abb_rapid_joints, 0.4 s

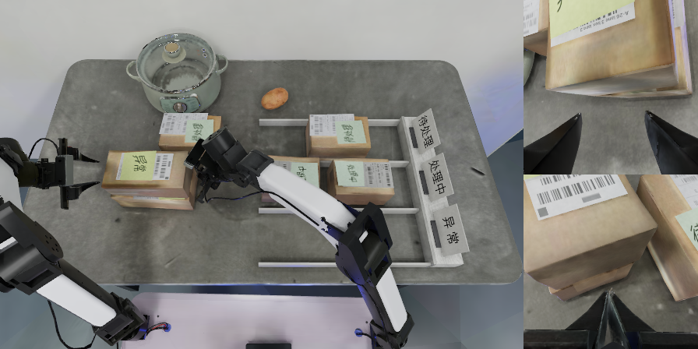R joints 51 125 109 -34 -10 -14, 355 158 133, 26 59 -76, 92 -40 0, 0. L joints 38 107 86 -65 43 136, 356 436 126, 42 -52 -74, -87 -1 -49, 50. Camera -15 0 902, 44 1 -90, 3 -100 0
T_ROB_R: MoveAbsJ [50.6,124.6,108.8,-33.9,-9.6,-14.1], vmax, fine, tool0;
T_ROB_R: g_MoveTo 0.0;
T_ROB_L: MoveAbsJ [38.4,107.4,85.8,-65.4,42.7,136.1], vmax, fine, tool0;
T_ROB_L: g_MoveTo 49.8;

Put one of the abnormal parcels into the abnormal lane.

T_ROB_R: MoveAbsJ [52.5,131.2,116.8,-34.0,-9.5,-12.5], vmax, fine, tool0;
T_ROB_L: MoveAbsJ [34.0,105.5,80.1,-57.7,43.5,130.0], vmax, fine, tool0;
T_ROB_L: g_MoveTo 50.2;
